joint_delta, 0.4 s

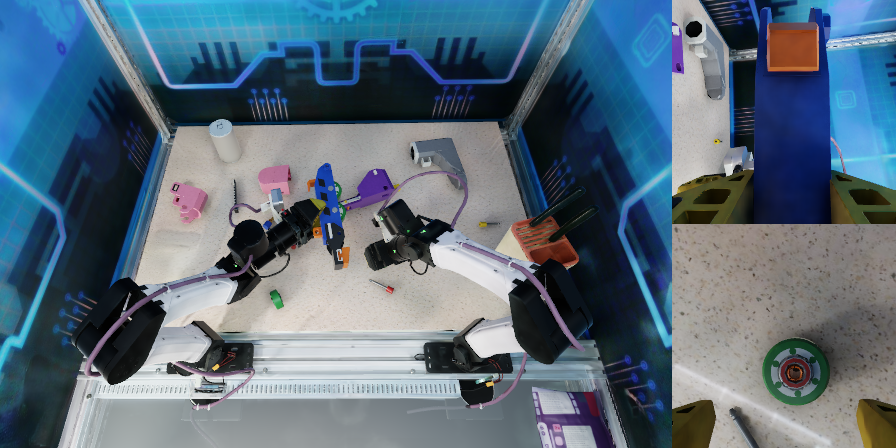R joints 37 79 46 -33 0 13, 248 -121 77, 33 25 -91, 43 -90 -9, 70. L joints -39 73 24 51 12 -86, 280 35 237, 64 -77 2, -8 -4 100, 33. Camera -164 -8 951, 49 1 -87, 0 -100 -2

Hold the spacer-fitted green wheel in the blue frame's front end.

R512522529448534463502 L500500500500500500486
